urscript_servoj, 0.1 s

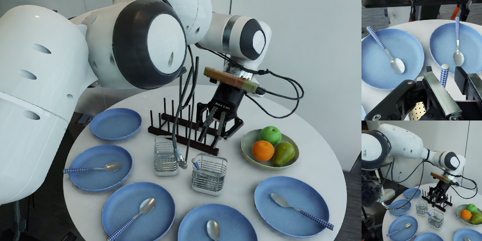R joints 2 53 -20 -64 14 70 -12, 545 -90 224, -70 15 -70, 13 99 8, 37. Camera 10 -251 710, 73 33 -60, 41 -91 0
servoj([0.0404, 0.9265, -0.3570, -1.1151, 0.2369, 1.2209, -0.2109])
rq_move(149)

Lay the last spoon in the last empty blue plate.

servoj([0.0060, 1.0492, -0.3262, -0.9665, 0.2885, 1.1733, -0.1721])
rq_move(150)
